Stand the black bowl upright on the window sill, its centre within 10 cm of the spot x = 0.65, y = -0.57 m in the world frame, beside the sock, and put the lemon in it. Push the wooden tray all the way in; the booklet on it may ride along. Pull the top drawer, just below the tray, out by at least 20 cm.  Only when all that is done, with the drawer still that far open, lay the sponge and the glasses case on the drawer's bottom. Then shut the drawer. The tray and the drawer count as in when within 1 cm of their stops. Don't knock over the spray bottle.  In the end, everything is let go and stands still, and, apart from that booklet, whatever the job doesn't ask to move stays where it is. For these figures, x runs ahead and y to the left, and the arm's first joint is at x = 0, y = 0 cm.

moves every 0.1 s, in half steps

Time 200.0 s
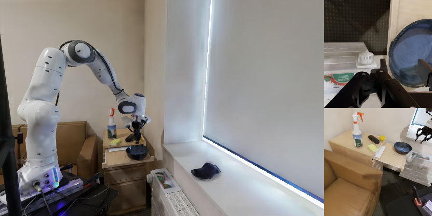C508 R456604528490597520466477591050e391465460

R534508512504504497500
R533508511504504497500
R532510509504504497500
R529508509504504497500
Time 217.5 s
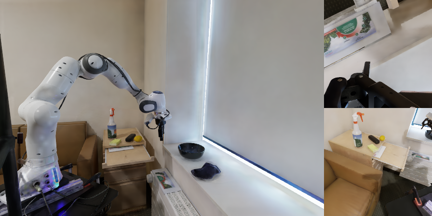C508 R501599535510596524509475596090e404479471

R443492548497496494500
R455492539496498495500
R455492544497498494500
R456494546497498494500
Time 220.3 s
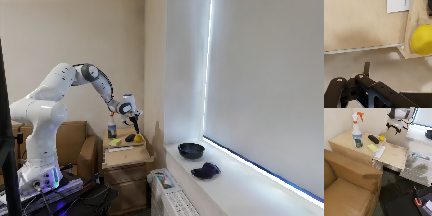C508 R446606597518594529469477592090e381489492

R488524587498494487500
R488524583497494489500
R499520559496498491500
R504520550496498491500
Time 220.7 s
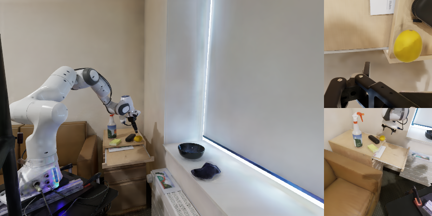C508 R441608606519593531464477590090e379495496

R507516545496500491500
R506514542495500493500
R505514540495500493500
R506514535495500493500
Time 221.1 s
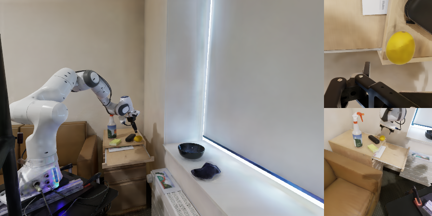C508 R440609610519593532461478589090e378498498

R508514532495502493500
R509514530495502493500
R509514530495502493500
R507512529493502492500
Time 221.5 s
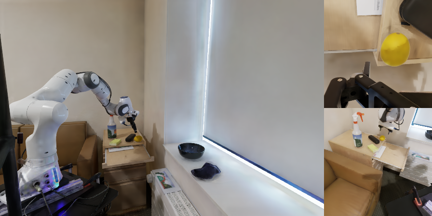C508 R438610613520593532460478589090e378500499

R510512524495502493500
R513510518495502493500
R517510514495504493500
R518508512494504494500
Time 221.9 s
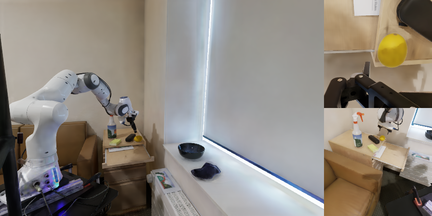C508 R437610614520593532459478589090e377501499

R516508511494504494500
R516508511494504494500
R514506512497504494500
R508500514
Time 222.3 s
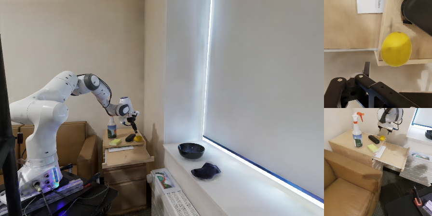C508 R439612615522593529460481590090e377503500

R503498511
R501494507
R501494503
R501496498
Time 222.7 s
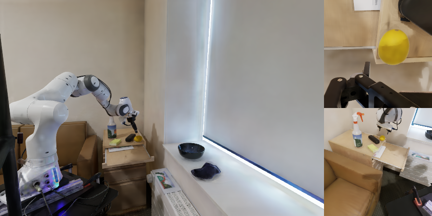C508 R440611616523593529460482590090e377505501

R502498497
R500500496
R498500495
R498500495
R498500495
R498500495
R498500495
R497500496
R499498497
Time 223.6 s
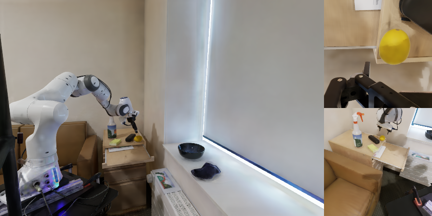C508 R440612616523593529461482590090e377505501

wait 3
R498496499
R498496499
R502524508
R508550518
R514576528
R521588537
R522584542
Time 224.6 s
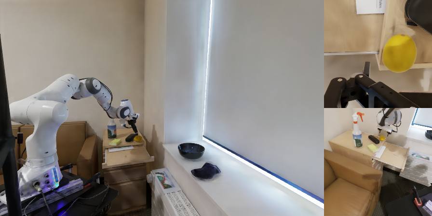C508 R440618616522593528461482590090e378509502

R521576544
R519564545
R516552541
R512542536
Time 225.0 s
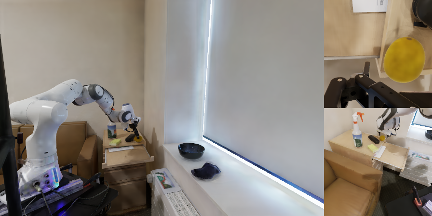C508 R443627619523593528460482590090e381519504

R508538532
R505534528
R503534527
R502530524
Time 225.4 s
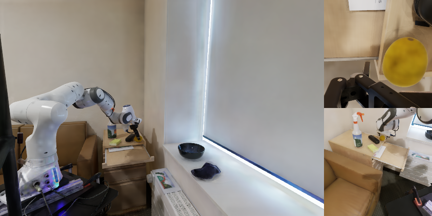C508 R444630620523593529460482590090e383524504

R503528523
R502528522
R501526519
R501524519
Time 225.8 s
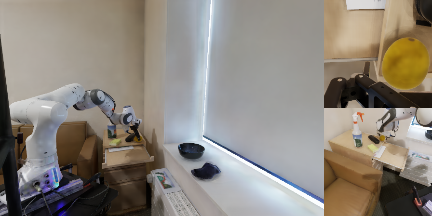C508 R445631621523593529460482590090e383527505

R499522518
R499520518
R498520515
R497518514
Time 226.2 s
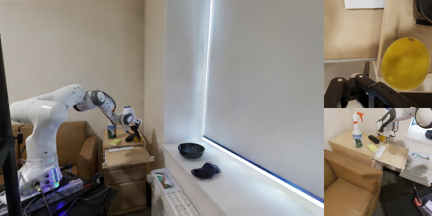C508 R445632622523593529460482590090e384528505

R498518512
R498516512
R498516512
R497512514
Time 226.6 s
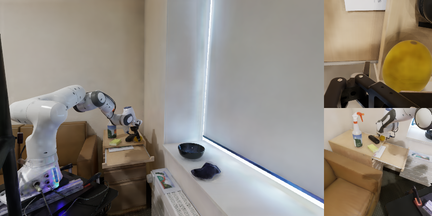C508 R445634622523593528461482590090e384530505

R498506515
R498498512
R500494509
R501492503
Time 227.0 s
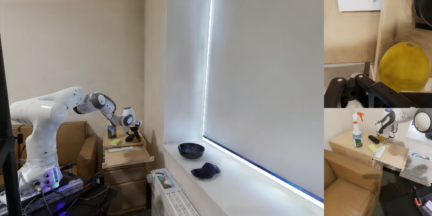C508 R445635624523593530460481590090e384533505

R500494500
R500498496
R500500496
R500500496
R500500496
R497500496
R497500496
R497500496
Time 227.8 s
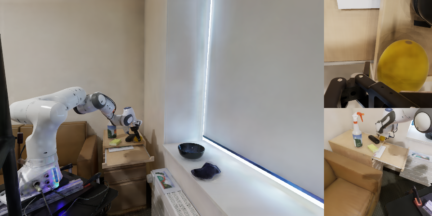C508 R445634624523593530460481590090e385533505

R497500496500498500460
R497500496500498500460
R499498497500498500460
R498496499500498500460
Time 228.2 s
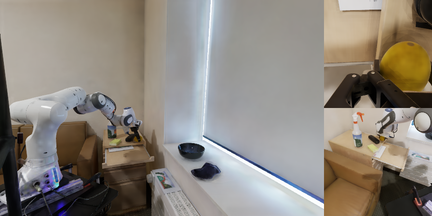C508 R445635624523593529460481590063e385533505

R500494500500498500460
R498498499500498500460
R498498499500498500460
R500498500500498500460
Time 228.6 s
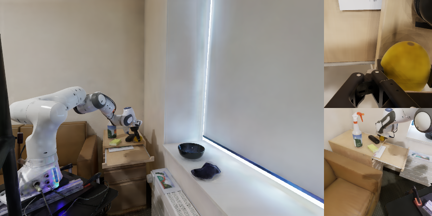C508 R445635623523593529460482590059e385532505

hold
hold
hold
hold
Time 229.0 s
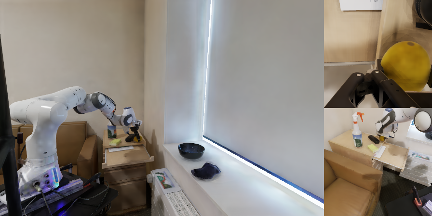C508 R445635623523593529460482590059e384531505

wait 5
R496466495
R491434491
R493398467
R494374444497502501490
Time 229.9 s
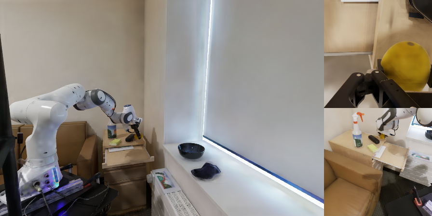C508 R446626623523592531459480589059e384524504

R506396419495504502490
R517426400494504503490
R529456390495506502490
R525480411495504502490
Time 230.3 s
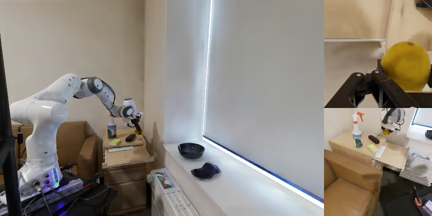C508 R449614613523593529460482590059e382507500

R528484413496504500490
R533482416
R540474412497506501490
R535476428499506502490
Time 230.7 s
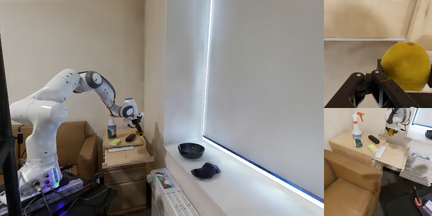C508 R453613601523593527461484591059e383498497

R538470427499506502490
R541468427500506500490
R546468418500506500490
R539474435502506501490
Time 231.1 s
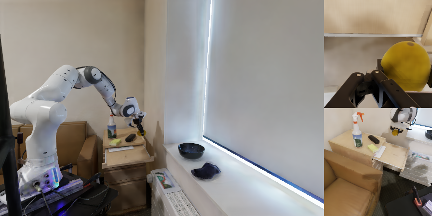C508 R458610590524594525462485591059e385492492

R542472429502506501490
R544472429502506501490
R550470423499508502490
R541472438501506503490
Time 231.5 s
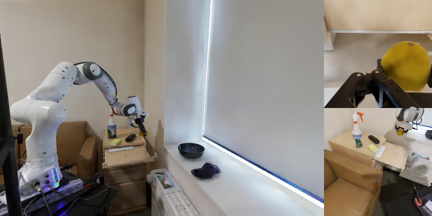C508 R464607580524594524463486592059e387486488

R547472437502506501490
R552472435502508501490
R561472428502508501490
R553476442502508501490
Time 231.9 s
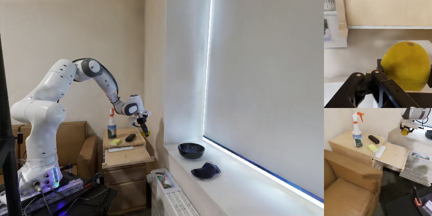C508 R470605570524595522464487592059e389482484

R557476443502508501490
R562476443502508501490
R570476436500508500490
R559478448500506500490
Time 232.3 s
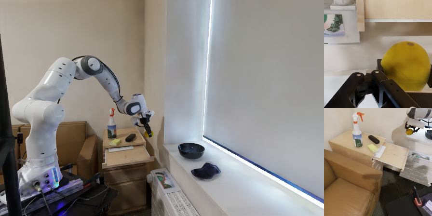C508 R478603561524595521465488593059e392480480

R563480448500506500490
R569480447502506501490
R579480441502508501490
R566482452501508503490
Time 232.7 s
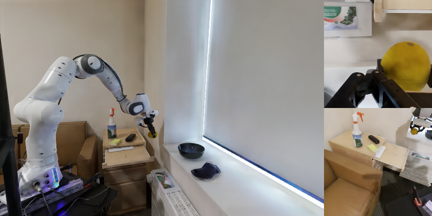C508 R486601553526595520466489593059e395479477

R569484454501508503490
R572484458501508503490
R582484456501508503490
R570486468501506503490
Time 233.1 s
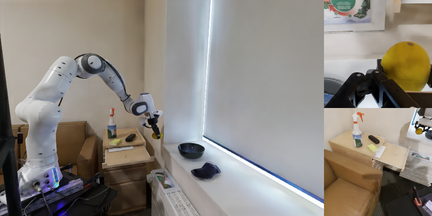C508 R495600545526595519468490594059e398478475

R578488470500506504490
R585490472500506504490
R597494469501506503490
R587498480501506503490
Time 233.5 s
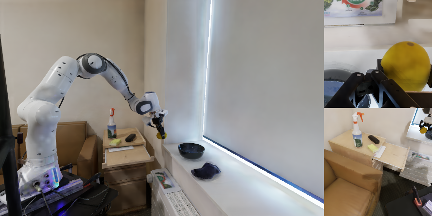C508 R504598538526595518469491595059e402479472

R591504480501506503490
R596508480501508503490
R607508477499508502490
R593508485499506502490
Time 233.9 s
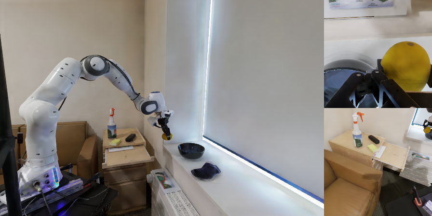C508 R512598533526595516470492595059e406481471

R597508483
R599508482500506500490
R609508476502506501490
R592508483502506501490
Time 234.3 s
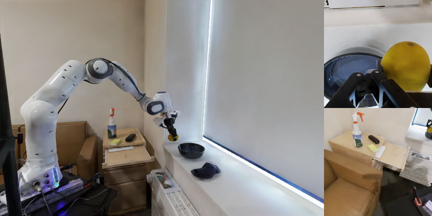C508 R525598527526595515472493596059e412486470

R595510482501506503490
R598510481
R607508480499506502490
R592508487
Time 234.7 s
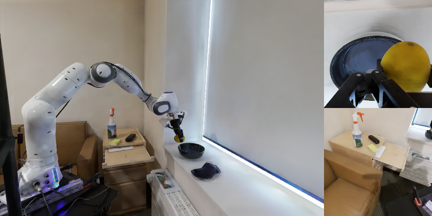C508 R535598522526596514474494596059e418491469

R592524487
R594538488
R594546488
R581564495
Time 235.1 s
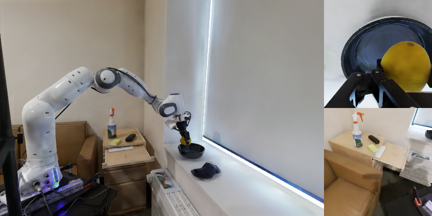C508 R545601517526596512474495597059e424499468

R565574506
R549574516
R537562520502502501490
R531550522
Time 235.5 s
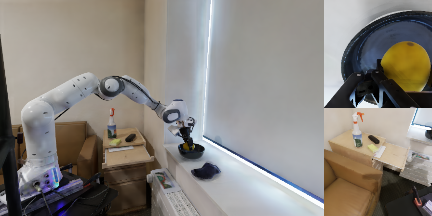C508 R550611517526596512474495596059e429509468

R528540520
R525534516
R523528513
R521528512504506500490
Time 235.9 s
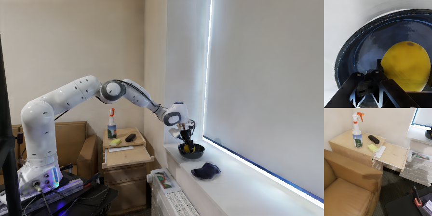C508 R551614518526596512474495596059e430513468

R519526511504506500490
R516528511
R518528512
R518526512
